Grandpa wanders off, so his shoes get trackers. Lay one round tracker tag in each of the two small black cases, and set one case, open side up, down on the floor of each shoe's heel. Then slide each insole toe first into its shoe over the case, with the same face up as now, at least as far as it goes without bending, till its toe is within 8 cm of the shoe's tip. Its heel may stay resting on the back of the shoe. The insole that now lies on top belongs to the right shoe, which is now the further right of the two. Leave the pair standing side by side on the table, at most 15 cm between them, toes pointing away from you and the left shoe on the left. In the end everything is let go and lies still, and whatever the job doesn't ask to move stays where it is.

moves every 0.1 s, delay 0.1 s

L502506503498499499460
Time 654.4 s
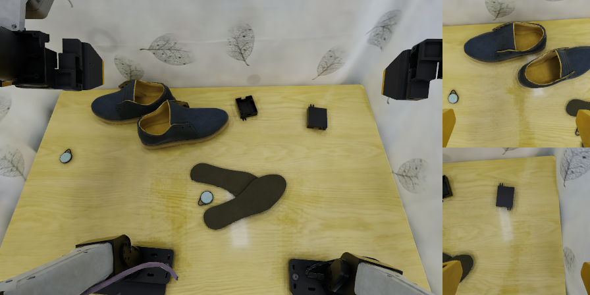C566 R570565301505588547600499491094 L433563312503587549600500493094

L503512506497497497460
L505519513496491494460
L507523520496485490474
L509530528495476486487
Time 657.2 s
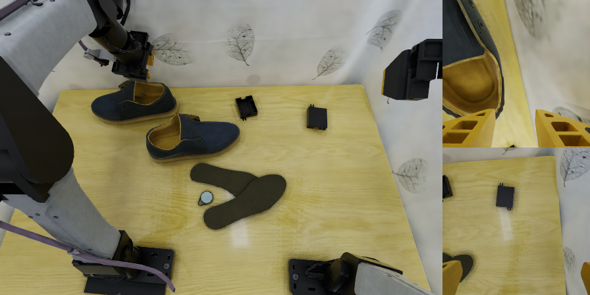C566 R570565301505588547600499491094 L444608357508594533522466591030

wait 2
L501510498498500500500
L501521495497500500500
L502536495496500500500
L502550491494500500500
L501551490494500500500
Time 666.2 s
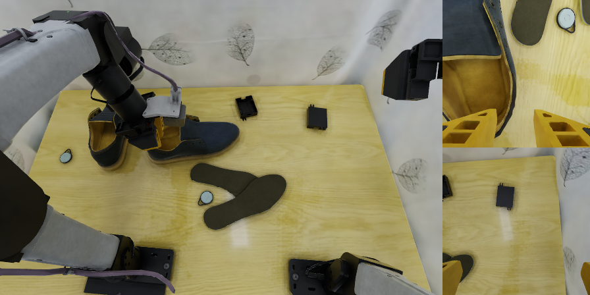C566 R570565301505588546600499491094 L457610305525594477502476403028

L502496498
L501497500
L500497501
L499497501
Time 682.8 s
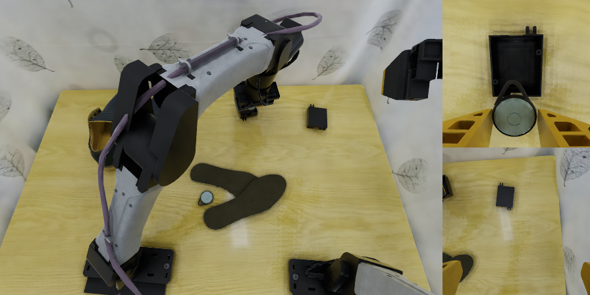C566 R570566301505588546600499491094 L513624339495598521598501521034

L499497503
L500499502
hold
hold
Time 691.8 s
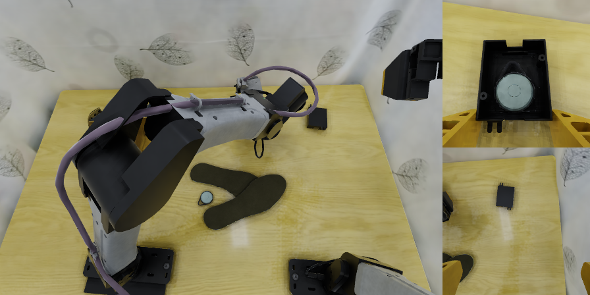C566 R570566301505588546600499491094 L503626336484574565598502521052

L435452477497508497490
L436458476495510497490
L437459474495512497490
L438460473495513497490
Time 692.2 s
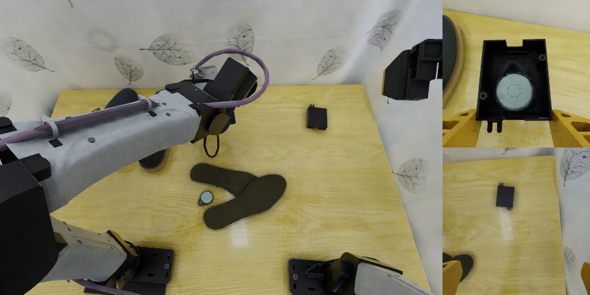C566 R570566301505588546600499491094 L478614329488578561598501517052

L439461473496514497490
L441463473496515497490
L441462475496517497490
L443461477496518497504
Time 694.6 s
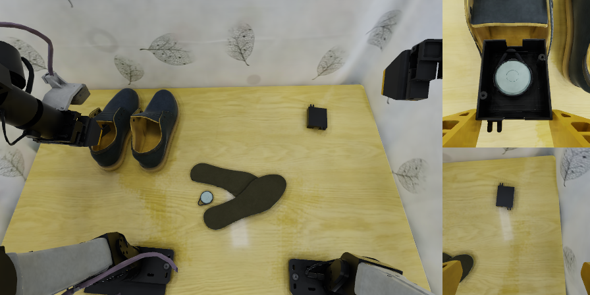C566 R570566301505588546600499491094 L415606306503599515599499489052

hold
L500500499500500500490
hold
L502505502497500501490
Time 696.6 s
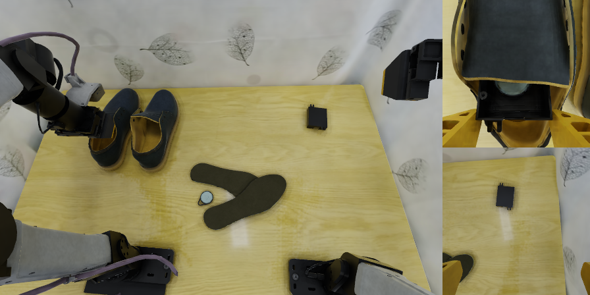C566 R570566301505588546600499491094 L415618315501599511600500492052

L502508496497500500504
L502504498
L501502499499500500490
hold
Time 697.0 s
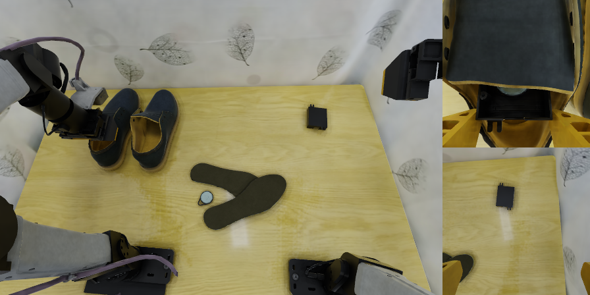C566 R570566301505588546600499491094 L415620314502600509600499492052

hold
L499500500500500500504
L497497501501500501514
L496494503502499501508
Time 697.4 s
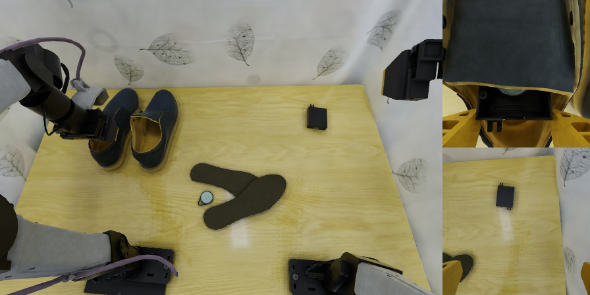C566 R570566301505588546600499491094 L415620314502600509600499492054

L495492504503499501500
L494489505504499501500
L494475501506499502500
L494461497507499502500
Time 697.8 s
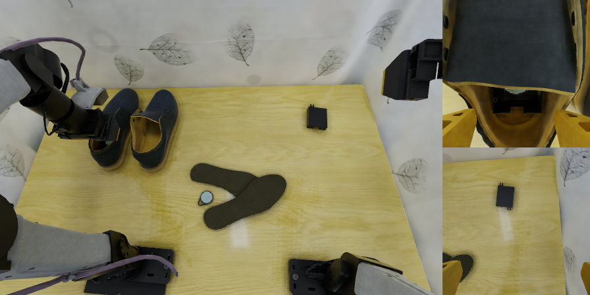C566 R570566301505588546600499491094 L415620314501600509600499492060

L496455492506500501500
L498455492506501501500
L499468497506502501500
L498479502506502501500
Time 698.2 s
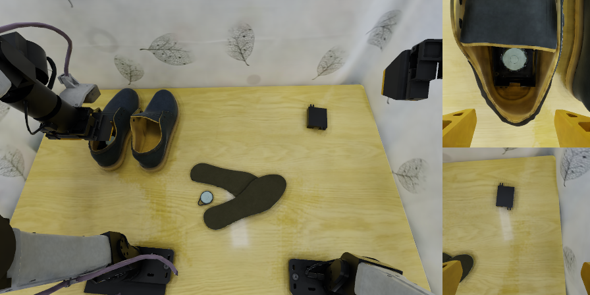C566 R570566301505588546600499491094 L416612310502600507600499493060

L497484504505502500500
L497484504505501500500
L497484505506501500500
L497485505506501500500
L498487504505501500500
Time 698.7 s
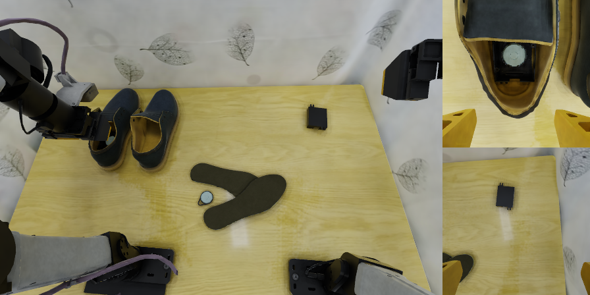C566 R570566301505588546600499491094 L415609310501600509600499493060

L499490502503501500500
L500495501
hold
hold
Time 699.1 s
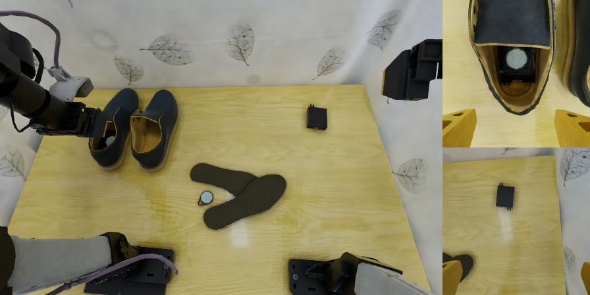C566 R570566301505588546600499491094 L415607311502599512600499492060

hold
hold
R497511502503500500481 L503497505500499500500
R494522504505500499481 L506493511500498501500
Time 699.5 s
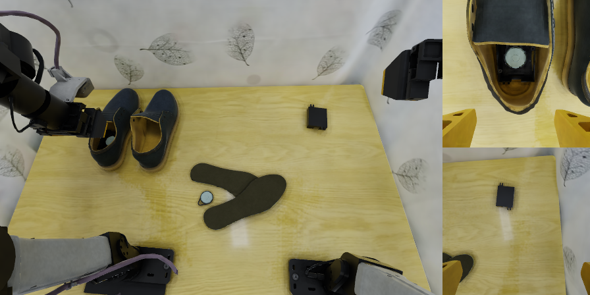C566 R571566302505588547600499491090 L415607310502599512600499492060

R489543507509501499490 L507478524502492502500
R486556511514503499500 L509468533503486503500
R485568512516504499500 L503470529503484503500
R486576511515506499500 L498478520502484503500
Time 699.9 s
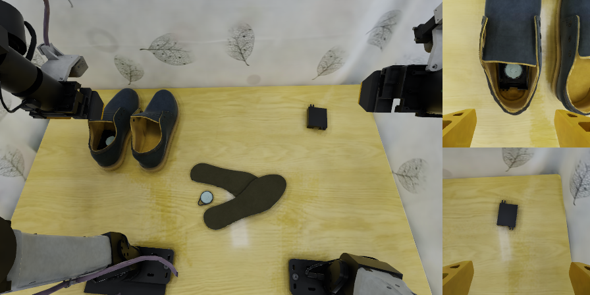C566 R567583309507576565600498492076 L418594319500598520600501499060

R487582512514507499500 L496493509499488502500
R489587511513507500500 L498504506498492502500
R491584509512507500500 L500510503496496501500
R492582507510507500500 L500511502496497501500
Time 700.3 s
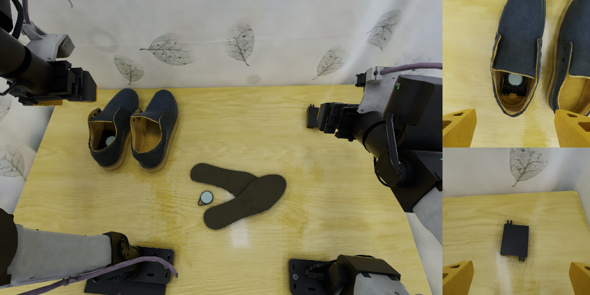C566 R562607318510556582599498489076 L417590321497597522600501508060

R495565504506507500500 L500511502496498501500
R500548502504507500500 L500511502495498501500
R503525500502506500500 L500509502496499501500
R504514497499504500500 L500506501
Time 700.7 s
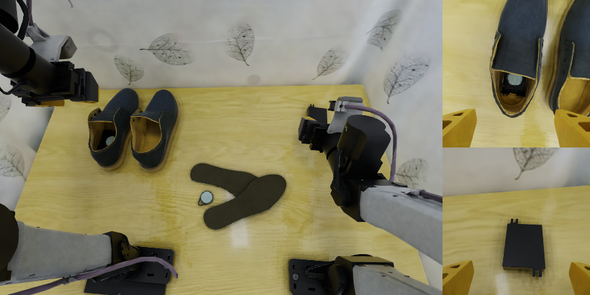C566 R560623322513547587599500485076 L417592321496598519600502509060

R503508495498503500500
R502504497
R502504497
R501504497
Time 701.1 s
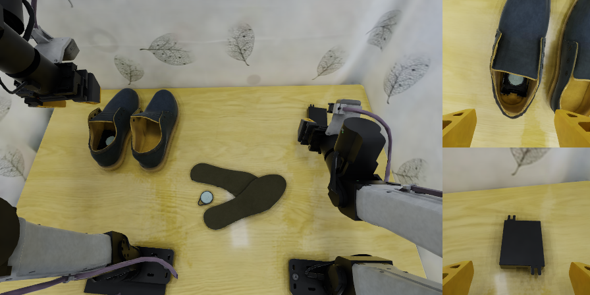C566 R560624321515548587599499484076 L417592321495598518600503509060

R501504497
R500504498
R500502499
hold
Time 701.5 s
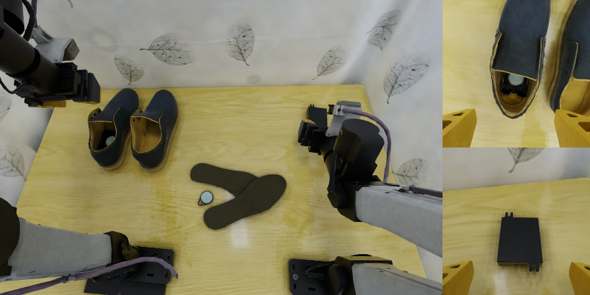C566 R561625320516548586598499482076 L417592321495598518600503509060

hold
hold
R502504510501501500500
R505508520503501500500
R506519524
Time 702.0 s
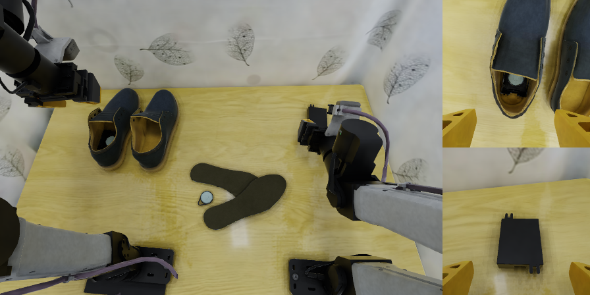C566 R561626322516548586598499482076 L417592321495598518600503509060

R506522527
R503522518500500500500
R501521508498499500500
R501509505
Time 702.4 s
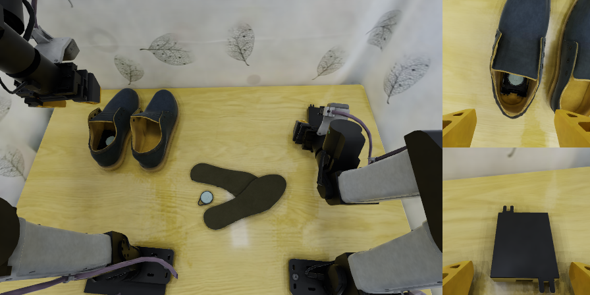C566 R561635326516548586598499482076 L417592321495598518600503509060

R501501505
R501496506
R501496506
R501496506
R501496506
R501496506
R501497505
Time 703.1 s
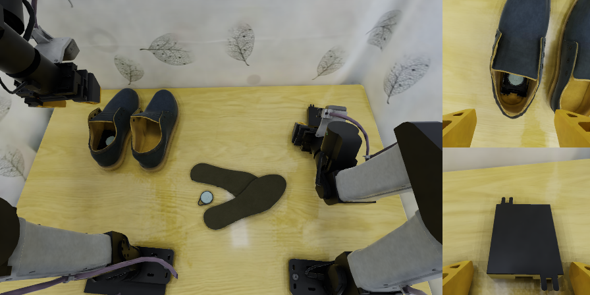C566 R561637327516549586598499482076 L417592321495598518600503509060

R501498503
hold
hold
hold
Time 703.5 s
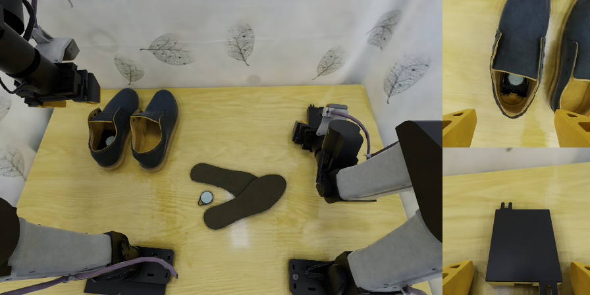C566 R561637327516548586598500482076 L417592321495598518600503509060

hold
R500498501500500499475
R500497501501500499475
R500496501501500500488
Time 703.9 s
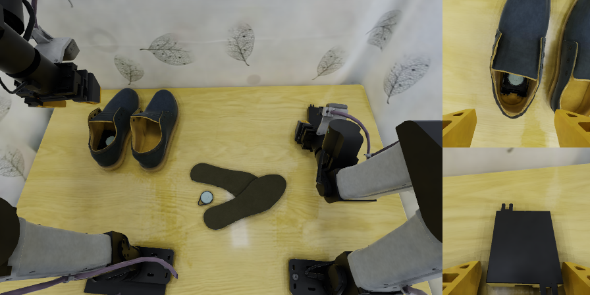C566 R561636328516548586598499482058 L417592321495598518600503509060

R500495501
R500488501
R500481501502500500500
R493464500501499503500
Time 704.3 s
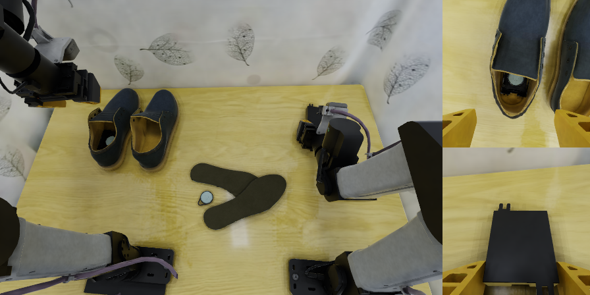C566 R561636328516550585598499483053 L417592321495598518600503509060

R487450500499498505500
R476447502496500514500
R467453505492502523500
R460472501485505529500
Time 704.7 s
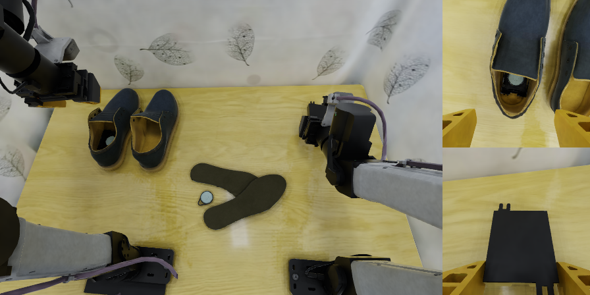C566 R558627325512561578599503483053 L417592321495598518600503509060

R459483499482507531500
R457483499481509532500
R456482500480511532500
R455485499478511531500
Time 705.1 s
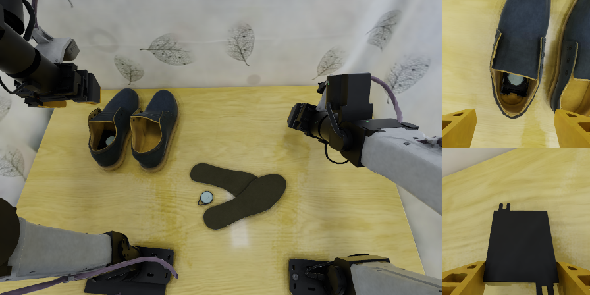C566 R547623324496580559593524473053 L417592321495598518600503509060

R455488497476512530500
R454488495474512529500
R454488495472512528500
R453488494471512527500
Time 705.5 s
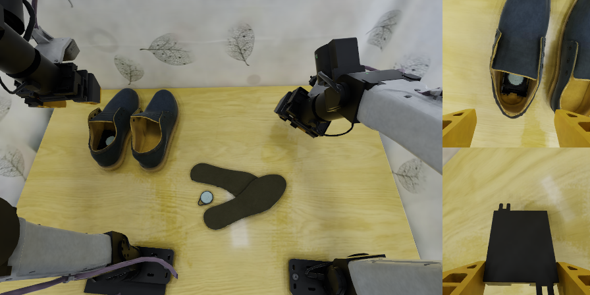C566 R536620322478591535580538454053 L417592321495598518600503509060

R453488494471512526500
R452488493469512524500
R452487492468511523500
R452488492467511521500
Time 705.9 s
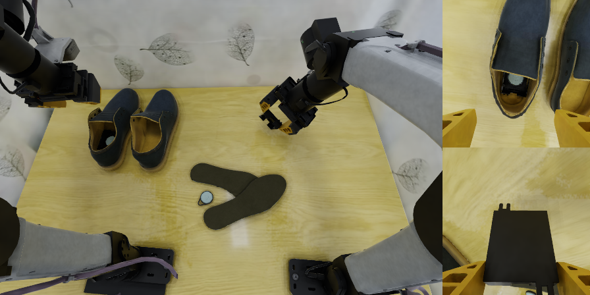C566 R524617321458591508564536432053 L417592321495598518600503509060

R453488491466511520500
R453491491465510519500
R453493491464509519500
R459510492468508516500
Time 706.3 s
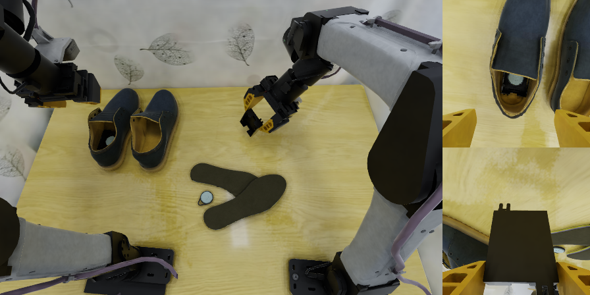C566 R510615319440577478550515415053 L417592321495598518600503509060

R464525493472507514500
R481533491480506507500
R496533491486505502500
R506520495495503496500
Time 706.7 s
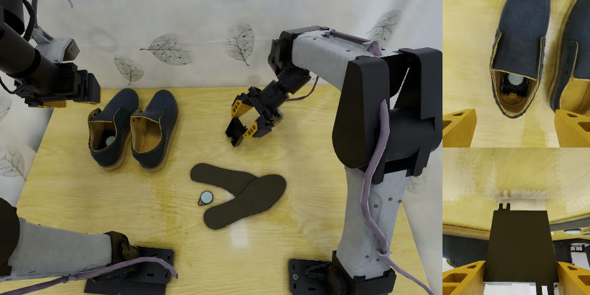C566 R504626319431565468544503410053 L417592321495598518600503509060

R510512497499502492500
R511514496502501486500
R512519496505499481500
R516526497508498475500
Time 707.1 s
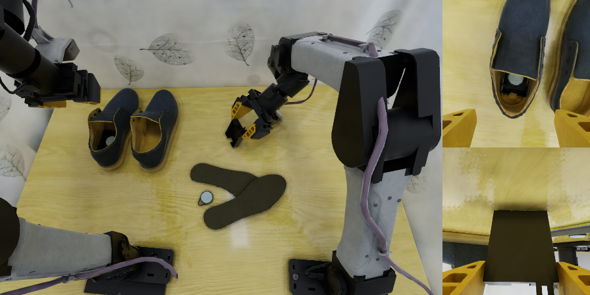C566 R504626320432567471541502409053 L417592321495598518600503509060

R520532497509497471500
R523534500508498471500
R525536503506499473500
R524535500503499477500
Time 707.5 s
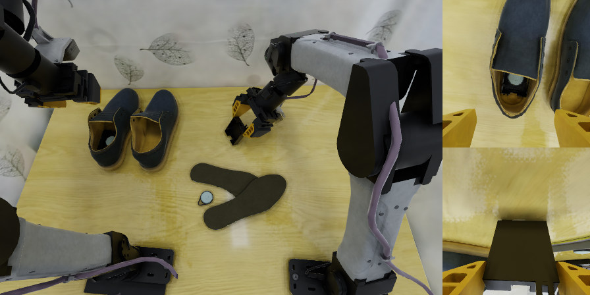C566 R506628323441578479540506408053 L417592321495598518600503509060

R521531496501498480500
R516526491498498484500
R511522488496498488500
R507519488496499491500
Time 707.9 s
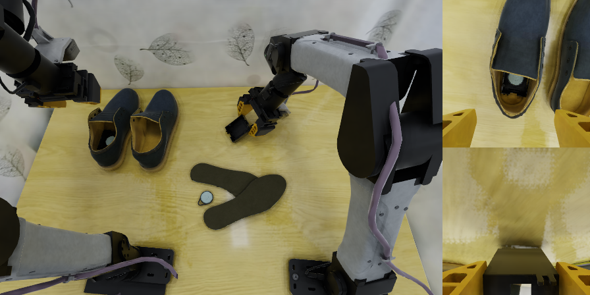C566 R510632325450585482541506409053 L417592321495598518600503509060

R505517487495499493500
R503514489496499494500
R502509492497499496500
R501504495
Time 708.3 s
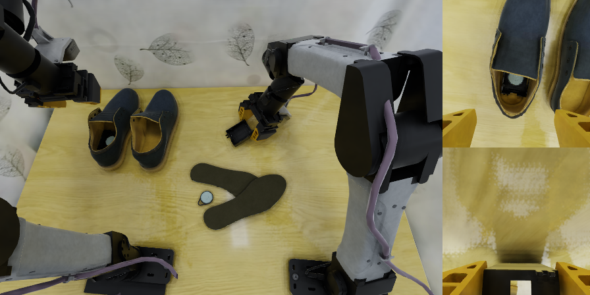C566 R511636322455587479543500409053 L417592321495598518600503509060

R501501498
hold
hold
hold
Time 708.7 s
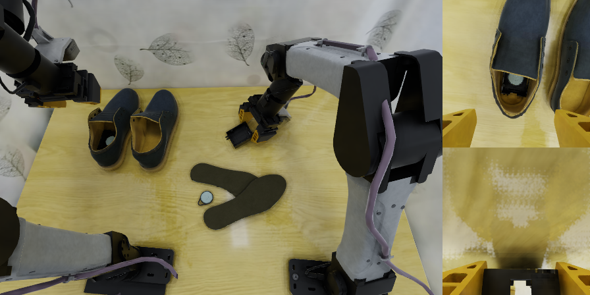C566 R511636322456587479543499410053 L417592321495598518600503509060

hold
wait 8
R500498503500501501516
R501497505501501501516
R501495508502501501508
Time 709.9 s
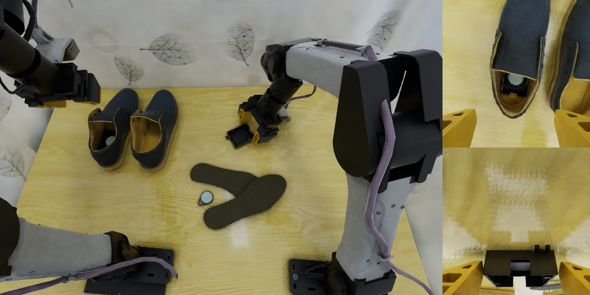C566 R512637322457588478543499410068 L417592321495598518600503509060

R502492510503502501500
R503485511503502501500
R504479512504501502500
R505462511505499501500
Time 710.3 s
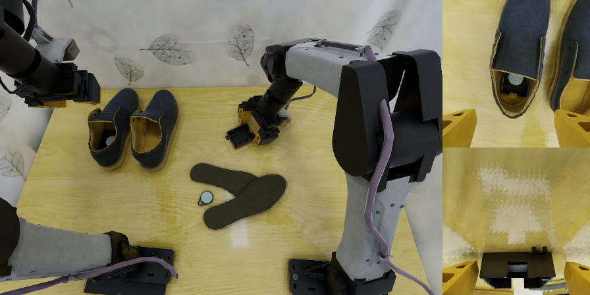C566 R512636321457587477543497410068 L417592321495598518600503509060

R507446509507497501500
R487456484512484499500
R468470460517473497500
R455478440518464495500
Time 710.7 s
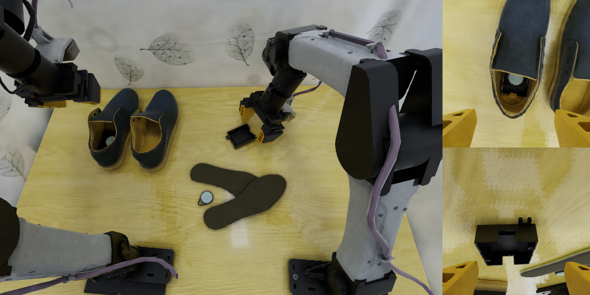C566 R510629315463589474552496414068 L417592321495598518600503509060

R451483434517461495500
R457486439515462495500
R461486443514463495500
R461486453513466497500
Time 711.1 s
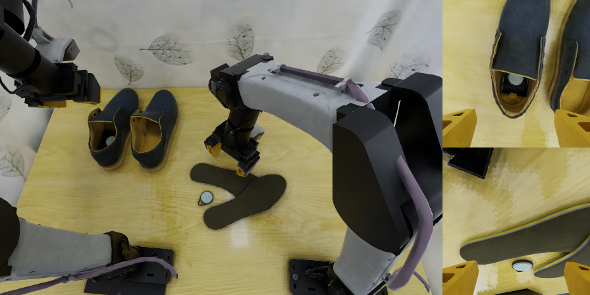C566 R493628290483594470583497445068 L417592321495598518600503509060

R461486461512469499500
R476486476509479501500
R488485487507487502500
R495484499505493503500
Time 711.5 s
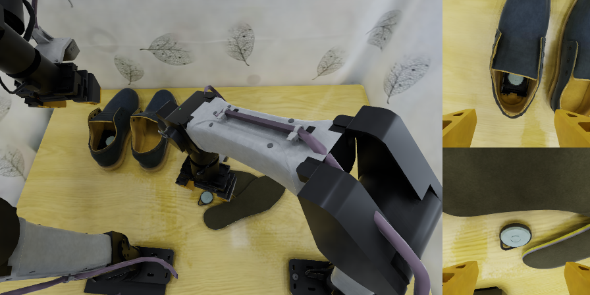C566 R483629277495596472595495469068 L417592321495598518600503509060

R497484504505496503500
R496484505505498504500
R495484505505498505500
R495484505504498505500
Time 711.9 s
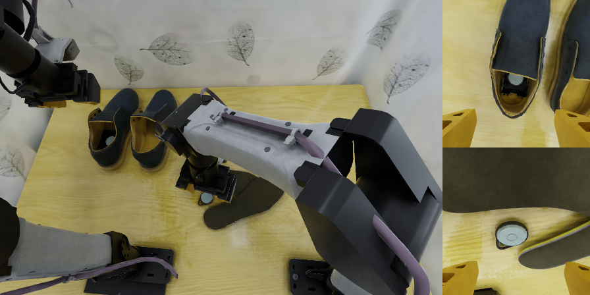C566 R484629277497596472595494470068 L417592321495598518600503509060

R494484504504498505500
R494485504504498505500
R495487504503499504500
R496492503502499503500
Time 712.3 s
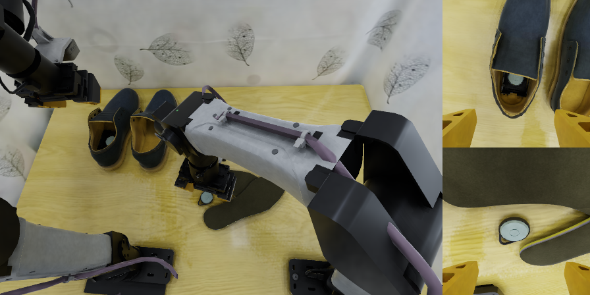C566 R483626278495597475596498471068 L417592321495598518600503509060

R498497502
hold
hold
hold
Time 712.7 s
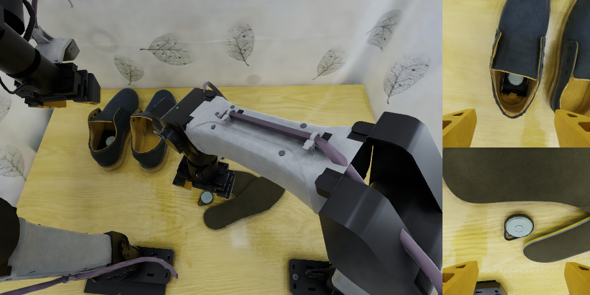C566 R483625278494597476596499472068 L417592321495598518600503509060

R502514497499499499486
R505529493498498498486
R507539489497498497493
R511545485496498494500
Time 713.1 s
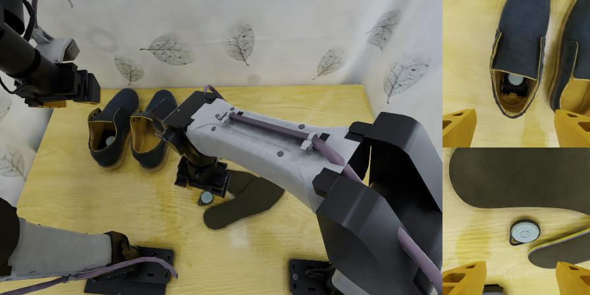C566 R482629278492597478596502473054 L417592321495598518600503509060

R510540487496499494500
R512537487495500494500
R508526492496500495500
R503517497497500496500
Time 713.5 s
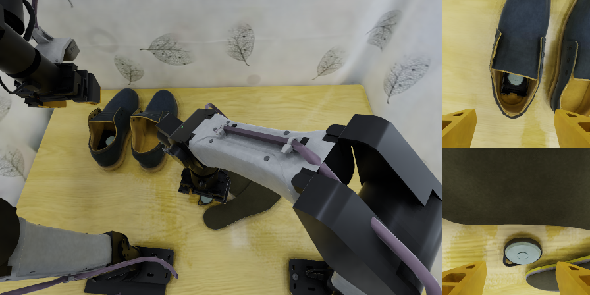C566 R482635277492597478597502474054 L417592321495598518600503509060

R503514497497500497500
R503513497498500497500
R503513497498500497500
R503513497498500497500
R503513497497500497500
R503513497497500497500
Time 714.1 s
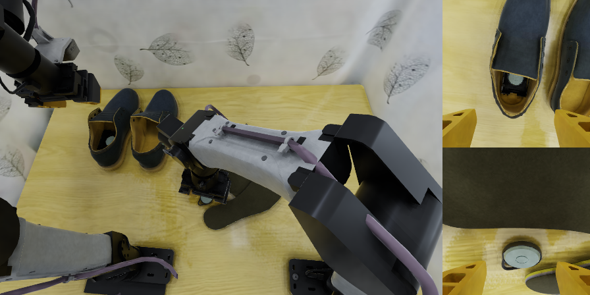C566 R482636277492597477597502474054 L417592321495598518600503509060

R503512497498500497500
R502507498
R502504498
R502503498
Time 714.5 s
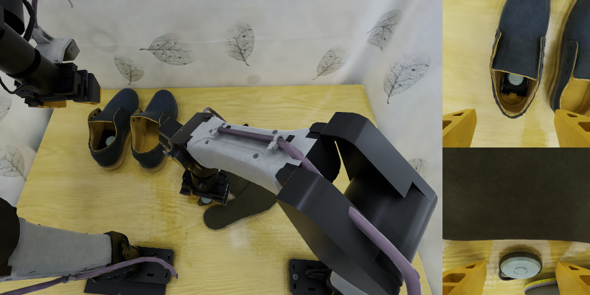C566 R482638277494597476597500475054 L417592321495598518600503509060

R502503498
R502502499
R502502499
R502502499
R502501499
R502501499
R502500499500501500474
R501499499500501500474
